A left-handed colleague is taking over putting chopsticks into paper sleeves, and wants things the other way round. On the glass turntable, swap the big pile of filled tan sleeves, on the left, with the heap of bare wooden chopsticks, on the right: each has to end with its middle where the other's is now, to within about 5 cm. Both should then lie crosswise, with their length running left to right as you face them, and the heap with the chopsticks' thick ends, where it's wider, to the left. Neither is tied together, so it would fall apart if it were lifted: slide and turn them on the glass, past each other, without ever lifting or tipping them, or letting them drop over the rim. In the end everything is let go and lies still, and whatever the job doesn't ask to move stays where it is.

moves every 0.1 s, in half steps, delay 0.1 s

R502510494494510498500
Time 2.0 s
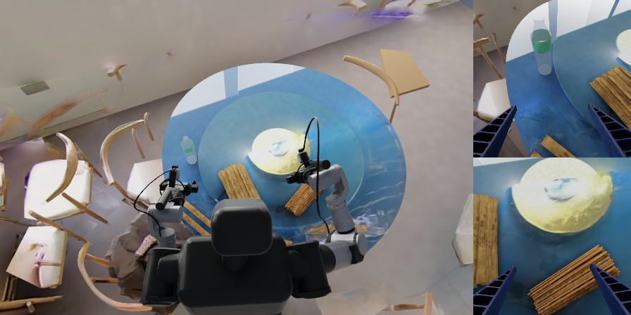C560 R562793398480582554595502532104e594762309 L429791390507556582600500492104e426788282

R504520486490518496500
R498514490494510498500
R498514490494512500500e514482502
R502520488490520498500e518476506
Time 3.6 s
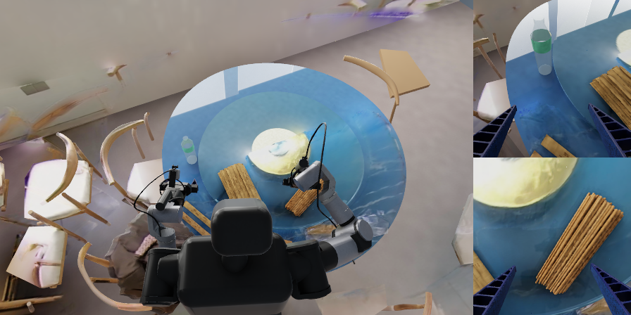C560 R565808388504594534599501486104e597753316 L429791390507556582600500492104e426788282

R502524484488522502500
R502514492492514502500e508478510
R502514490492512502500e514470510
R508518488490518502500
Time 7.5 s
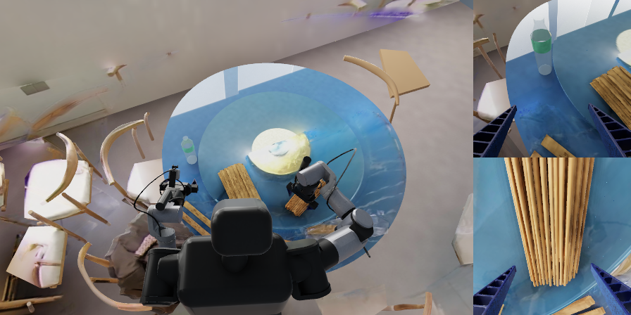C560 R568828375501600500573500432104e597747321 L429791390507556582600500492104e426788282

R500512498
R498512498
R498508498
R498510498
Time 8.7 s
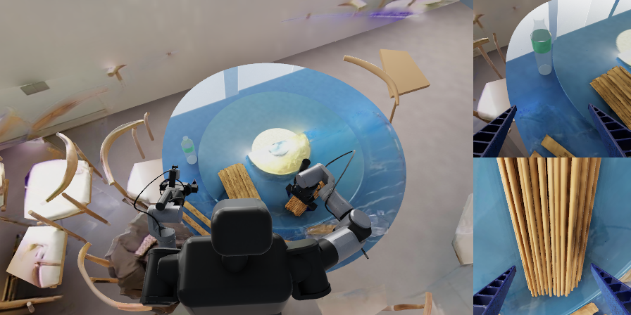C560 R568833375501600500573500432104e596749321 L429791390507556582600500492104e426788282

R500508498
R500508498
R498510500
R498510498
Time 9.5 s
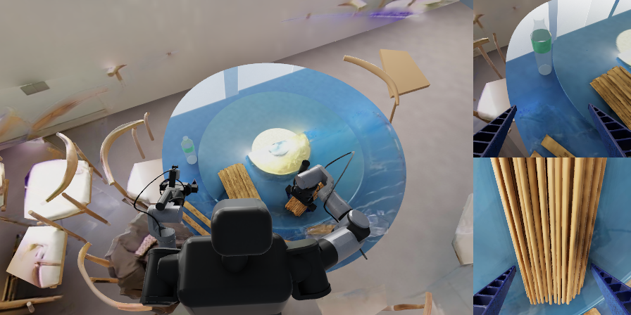C560 R568836375501600500573500432104e595751321 L429791390507556582600500492104e426788282

R498508498
R498506498
R500500500
hold
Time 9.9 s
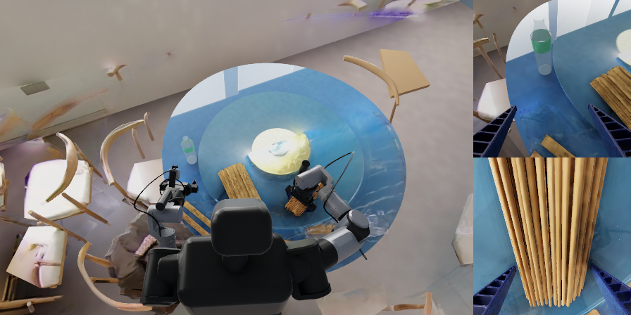C560 R568836375501600500573500432104e595751321 L429791390507556582600500492104e426788282

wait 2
R500498500500500500495
R500496500500500500495
R500496500500500500492
R498496500500500500492
R498496500500500500492
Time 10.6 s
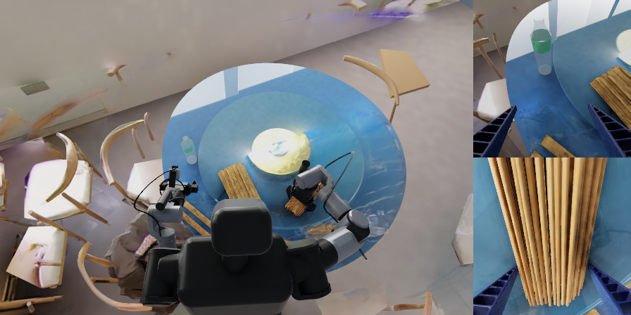C560 R568836375501600500573499432096e595751321 L429791390507556582600500492104e426788282

R498498500500500500492
R500498500500500500492
R500498502500500500492
R500498502500500500495
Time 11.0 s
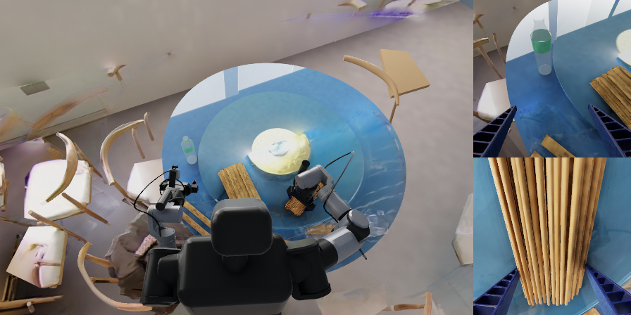C560 R568836375501600500573499432089e595751321 L429791390507556582600500492104e426788282

R500500500502500500495
R500500500500500500506
hold
hold
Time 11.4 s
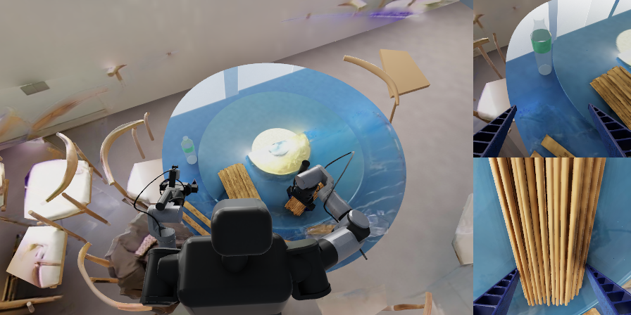C560 R568836375501600500573499432089e595751321 L429791390507556582600500492104e426788282

hold
hold
R504502510504498498500
R507500520506494494500
R509500526508492492500
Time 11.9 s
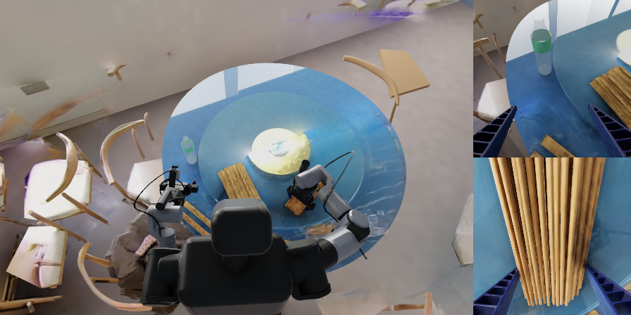C560 R569836376502600501574499433089e595751321 L429791390507556582600500492104e426788282

R509498530510492492500
R511500530510494492500
R507498522506496496500
R507498522506494496500
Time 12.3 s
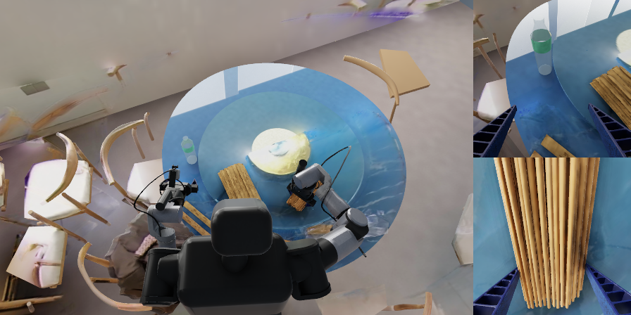C560 R570836381507599508577500437089e594751322 L429791390507556582600500492104e426788282

R511498526508494492500
R511498530510494492500
R509500530510494492500
R507500520506496496500
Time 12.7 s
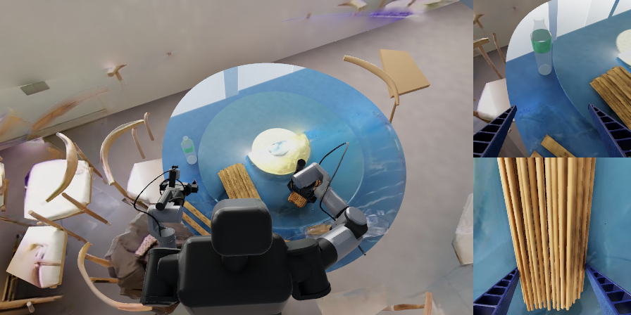C560 R572836387511598514580499440089e594750323 L429791390507556582600500492104e426788282

R505498520508496496500
R511498526510494494500
R511498528510492492500
R513498530510494492500
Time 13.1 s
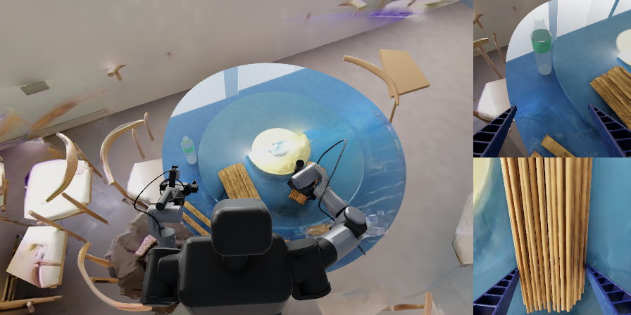C560 R574836391514597520583500444089e593751324 L429791390507556582600500492104e426788282

R507498520506496496500
R508498518506496496500
R511498526510494494500
R511498530512494494500
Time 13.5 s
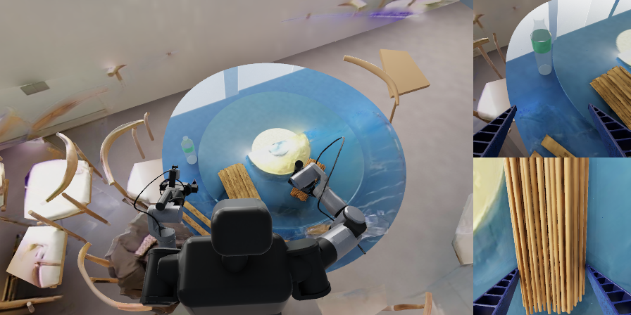C560 R576836396517595526585500447089e593751324 L429791390507556582600500492104e426788282

R511500530510494494500
R510500518506496496500
R508498518506496496500
R511498526508494494500
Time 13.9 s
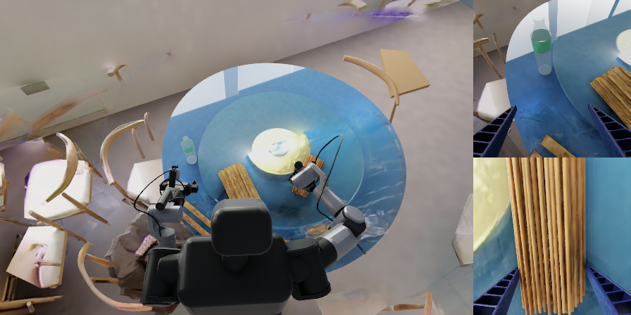C560 R577836400518593532587500450089e592751324 L429791390507556582600500492104e426788282

R513498530510494494500
R511498530510494494500
R508500518506498496500
R508498518506498496500
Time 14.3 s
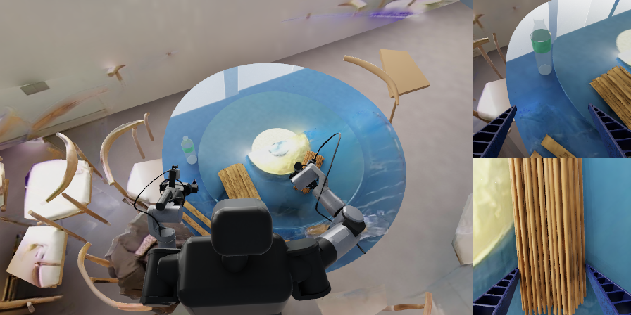C560 R580836406520590539589500454089e592751325 L429791390507556582600500492104e426788282

R511498526510496496500
R511498530510494496500
R511500528508494494500
R510500518506496496500
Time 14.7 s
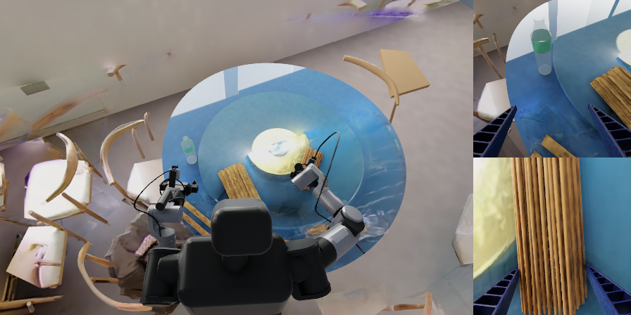C560 R581835411521587545590500457089e591752325 L429791390507556582600500492104e426788282

R507498520506496498500
R511498524508496496500
R513498528510496494500
R511498530508494496500
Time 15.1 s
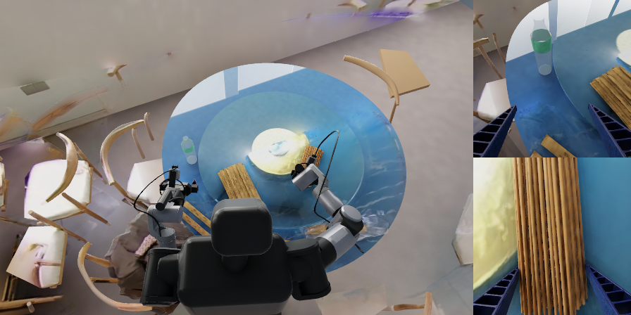C560 R583835415522584550592500460089e591752325 L429791390507556582600500492104e426788282

R509498520506496498500
R510498518506498498500e494510500
R509498524506496496500
R511498528508496498500
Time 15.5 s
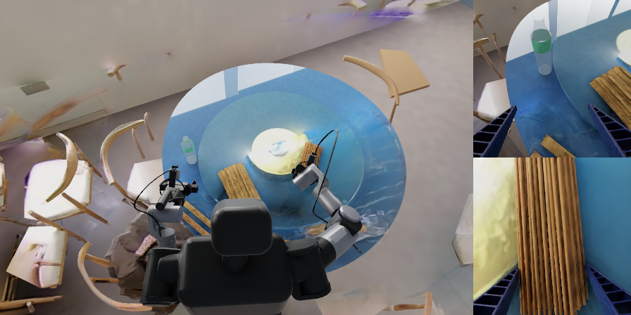C560 R585835420522581554593500463089e590753326 L429791390507556582600500492104e426788282

R513498530508496496500
R509498520506498498500
R508498518504498498500
R509498520506498498500
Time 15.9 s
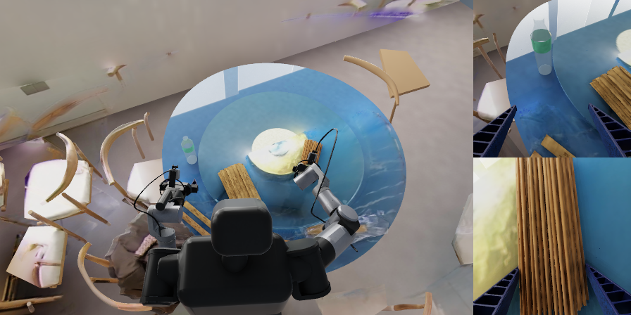C560 R586835424522578558594500465089e588754327 L429791390507556582600500492104e426788282

R509498524506498498500
R509498522504496498500
R510498518504498498500
R508498516504498498500
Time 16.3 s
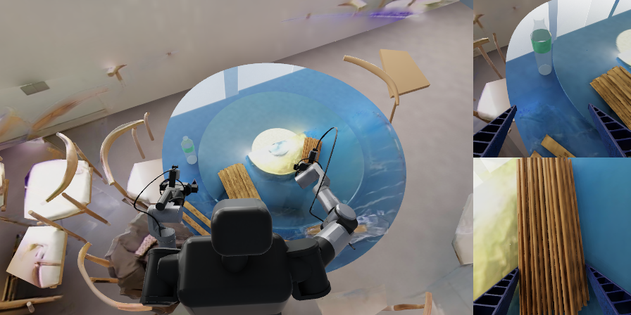C560 R588835428521576561595500468089e586754328 L429791390507556582600500492104e426788282

R506498516
R506498514504498500500
R506498514
R506498512502498498500
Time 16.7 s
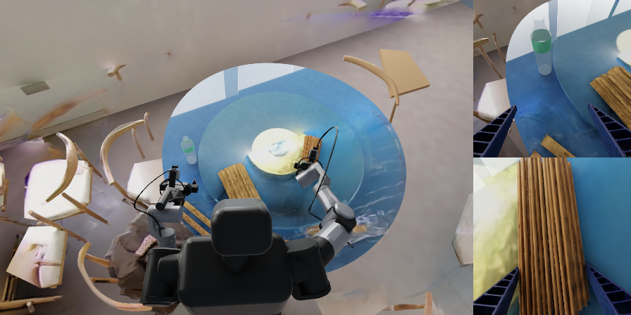C560 R589835431521575563595500469089e585754329 L429791390507556582600500492104e426788282

R506498510
R504498510
R504498512504500500500
R504498512
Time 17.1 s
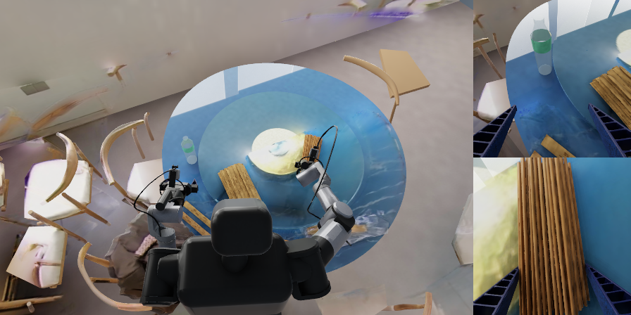C560 R590835433521574564595500470089e584754330 L429791390507556582600500492104e426788282

R504498508
R504498508502498498500
R504498510
R504498512
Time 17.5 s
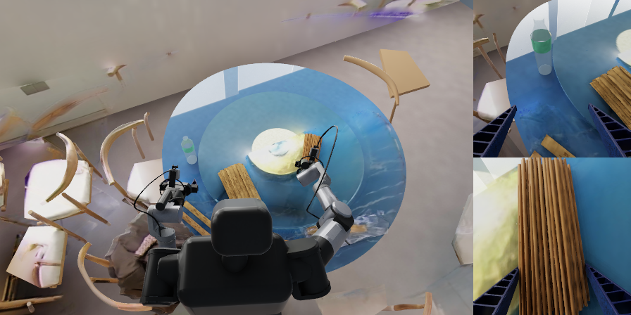C560 R590835435520573566596500471089e583754331 L429791390507556582600500492104e426788282

R504498512
R504498510502498500500
R504498508
R504498504
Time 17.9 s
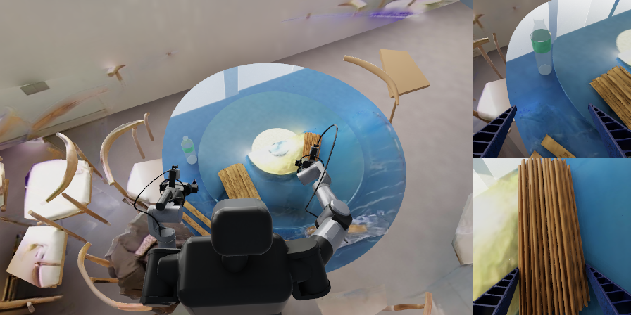C560 R591835436520572566596500472089e582754332 L429791390507556582600500492104e426788282

hold
hold
hold
R500496502502500500515
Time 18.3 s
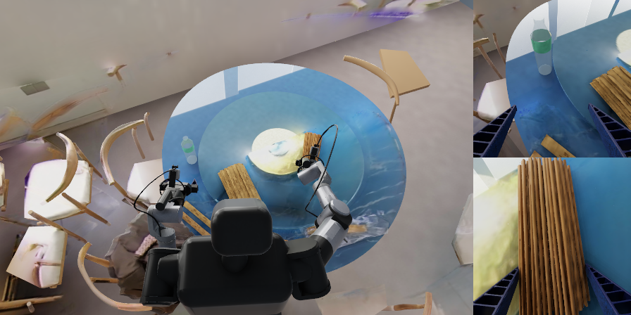C560 R591835437520572566596500472089e582754332 L429791390507556582600500492104e425788282

R500496502502500500515
R498486496500500500509 Le460492495
R496478492498498500500 Le446490495
R492472494 L500500498
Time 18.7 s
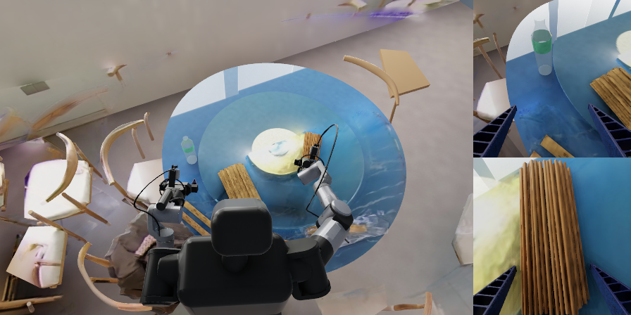C560 R591833436520572567596500472103e583754331 L428791390506556582600499493104e422787282

R490474494500496500500 L500500500
R484478492500492500500 Le452486497
R480482491498490500500 L498498500e442484496
R476484491498490500500
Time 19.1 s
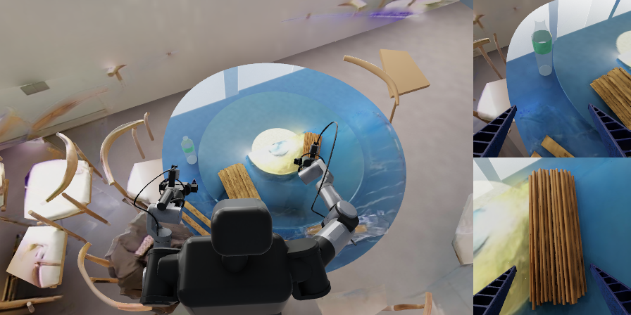C560 R588828435517572567597500476103e587751329 L428790390506556582600500492104e417786282

R478482491498490498500 L498500500
R478484489496490498500
R476484489496490500500 L496498500e466488497
R480484493498490500500 Le462486499
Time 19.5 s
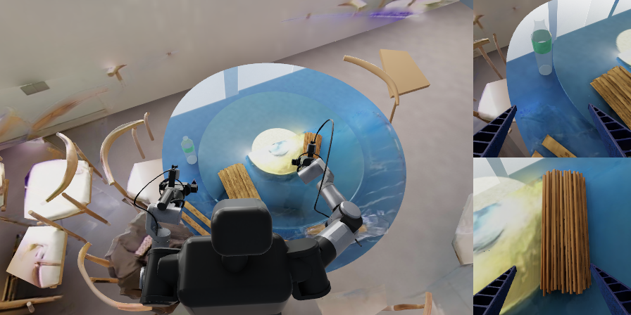C560 R584824434512574566599499483103e590749328 L428790390507556582600500492104e414785282

R480488493498490498500 L498500498
R476492491498488498500 L498500498
R470490491498486500500 L496498500
R472490491498486500500 L496496500
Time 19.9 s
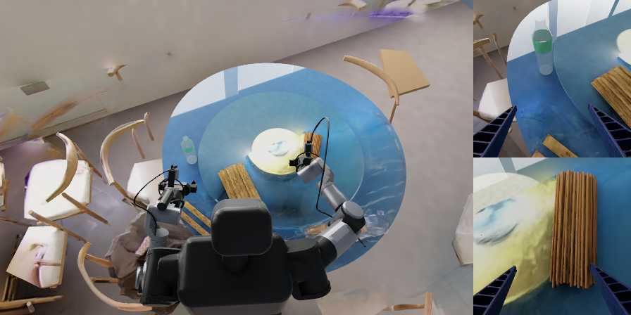C560 R579822432507575566600498491103e592747328 L427790390507557582600500492104e411784281

R472492491498486498500 L496496500
R478494493498490498500 L496496500
R478494493498490500500 L494496500
R474492491496488498500 L494496500
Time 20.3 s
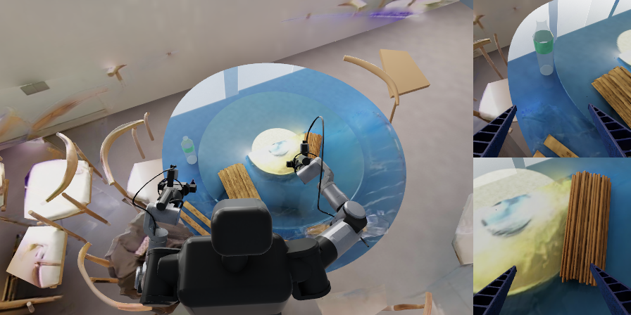C560 R574821431502576565600497500103e593746328 L427790390507556582600500492104e411784281

R472492491496486498500 L494496500
R470492493498484498500 L494496500
R474494493498486498500 L494494500
R478496495498490500500 L496496500
